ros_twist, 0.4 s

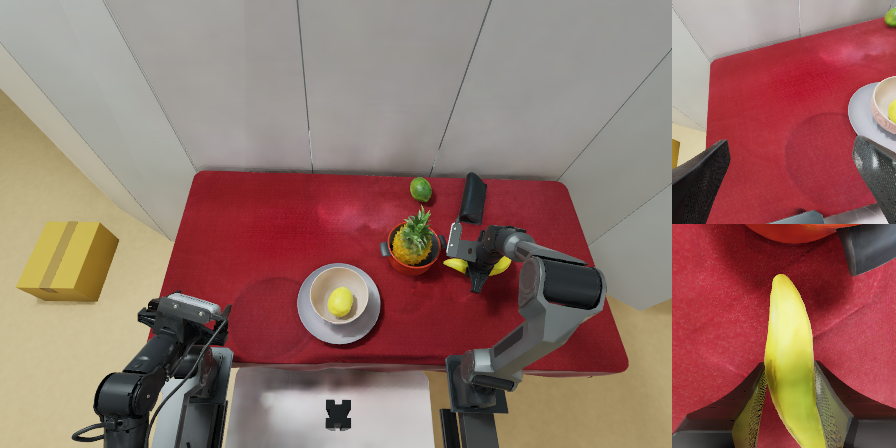R 281 -357 52, 14 -4 -99, 95 -26 15, 36. L 100 271 256, 80 -12 -58, -21 -97 -10, 100. Camera -118 -4 962, 50 2 -87, 3 -100 0

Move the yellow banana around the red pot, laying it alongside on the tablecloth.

right_twist: {linear: {x: 0.002, y: -0.001, z: 0.001}, angular: {x: 0.00, y: 0.00, z: 0.00}}
right_gripper: {position: 0.000}
left_twist: {linear: {x: 0.000, y: 0.000, z: 0.000}, angular: {x: 0.00, y: 0.00, z: 0.00}}
left_gripper: {position: 0.100}
